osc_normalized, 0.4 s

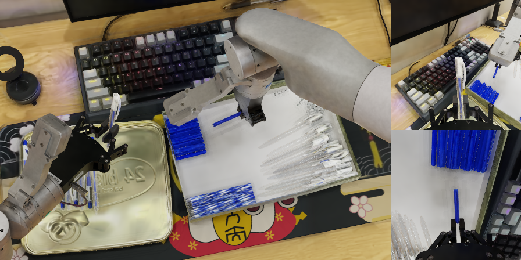R 494 -120 42, 3 1 -100, 96 29 3, 5. L 456 111 132, 68 -65 -34, -67 -74 6, 8. Camera 108 18 1075, 33 -4 -94, -13 -99 0

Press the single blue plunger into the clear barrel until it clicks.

[-0.017, 0.102, 0.155, -0.099, -0.239, 0.180, 1.00, 0.000, 0.000, 0.000, 0.000, 0.000, 0.000, 1.00]
